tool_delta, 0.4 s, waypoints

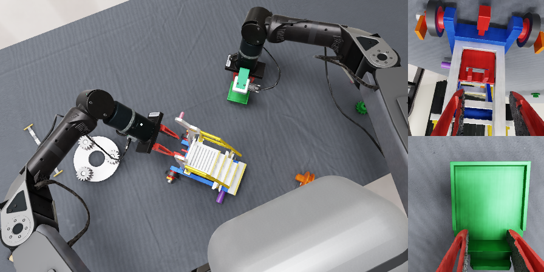R 117 877 386, -5 98 -21, -97 0 25, 35. L -86 800 170, 65 73 -22, 28 5 96, 37. Camera 923, 0 97 23, 100 0 0

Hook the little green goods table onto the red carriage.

R511505477496505508465 L492518482494503489510
